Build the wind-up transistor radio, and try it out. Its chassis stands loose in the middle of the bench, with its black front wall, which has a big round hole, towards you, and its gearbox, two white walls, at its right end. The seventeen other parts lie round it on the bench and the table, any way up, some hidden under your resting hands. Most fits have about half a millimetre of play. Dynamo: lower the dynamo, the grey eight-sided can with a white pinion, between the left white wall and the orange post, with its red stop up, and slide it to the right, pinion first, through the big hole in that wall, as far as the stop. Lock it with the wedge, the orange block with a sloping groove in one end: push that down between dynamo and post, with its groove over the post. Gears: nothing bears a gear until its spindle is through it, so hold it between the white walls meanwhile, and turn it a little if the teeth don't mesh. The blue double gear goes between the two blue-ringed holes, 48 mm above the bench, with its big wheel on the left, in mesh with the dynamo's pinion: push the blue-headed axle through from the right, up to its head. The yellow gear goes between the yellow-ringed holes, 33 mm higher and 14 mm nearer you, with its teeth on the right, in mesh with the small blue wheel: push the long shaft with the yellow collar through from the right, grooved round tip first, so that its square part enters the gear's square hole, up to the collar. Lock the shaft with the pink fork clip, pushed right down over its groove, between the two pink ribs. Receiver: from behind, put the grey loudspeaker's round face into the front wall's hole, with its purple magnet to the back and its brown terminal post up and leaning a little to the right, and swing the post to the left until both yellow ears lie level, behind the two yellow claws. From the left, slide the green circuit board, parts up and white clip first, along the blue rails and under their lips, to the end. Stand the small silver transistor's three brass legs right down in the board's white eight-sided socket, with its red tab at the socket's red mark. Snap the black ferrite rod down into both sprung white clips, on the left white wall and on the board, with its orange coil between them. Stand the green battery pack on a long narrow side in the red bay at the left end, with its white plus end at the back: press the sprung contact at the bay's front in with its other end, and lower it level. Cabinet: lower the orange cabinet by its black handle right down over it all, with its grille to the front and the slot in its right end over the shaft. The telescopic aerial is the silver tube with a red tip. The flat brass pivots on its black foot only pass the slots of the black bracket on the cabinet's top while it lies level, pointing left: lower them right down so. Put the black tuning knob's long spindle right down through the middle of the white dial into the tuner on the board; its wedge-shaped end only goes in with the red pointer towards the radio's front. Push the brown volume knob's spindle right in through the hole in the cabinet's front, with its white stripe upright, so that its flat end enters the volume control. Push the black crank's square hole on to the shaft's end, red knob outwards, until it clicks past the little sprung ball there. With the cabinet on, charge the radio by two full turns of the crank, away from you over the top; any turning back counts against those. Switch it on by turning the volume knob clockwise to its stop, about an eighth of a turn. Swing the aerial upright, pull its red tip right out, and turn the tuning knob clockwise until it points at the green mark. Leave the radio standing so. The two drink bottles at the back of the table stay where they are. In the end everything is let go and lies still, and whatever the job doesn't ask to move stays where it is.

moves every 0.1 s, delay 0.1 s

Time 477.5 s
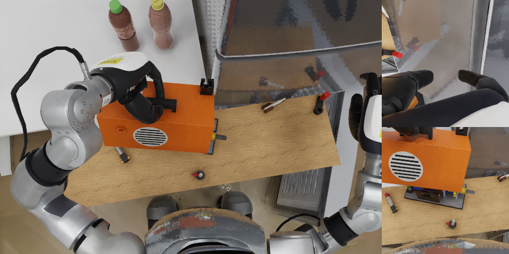C579 R595655302502560580496420560037e566676216 L488651291557578474510525596016e435632249

L515518508516508492490
L510516510514505494490
L505511510510502496490e496517491
L500509510507498498490e497510492
L497511509504497499490
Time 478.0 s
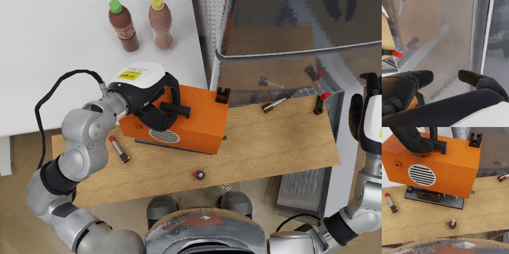C579 R595655302502560580496420560037e566676216 L493660292560577479521510597016e433644245

L497511507502497499490
L496509508502497500490
L496507509502496500490
L495506510503496500490
L495507509502496499490
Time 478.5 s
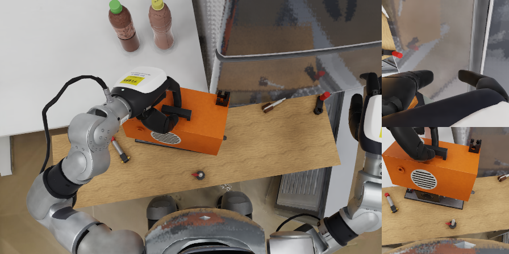C579 R595655302502560580496420560037e566676216 L493665291560577478522511597016e433646243

L495507509502497499490
L495504509503497500490
L495500510503496500490
L494498511503496500490
L494499509502496500490
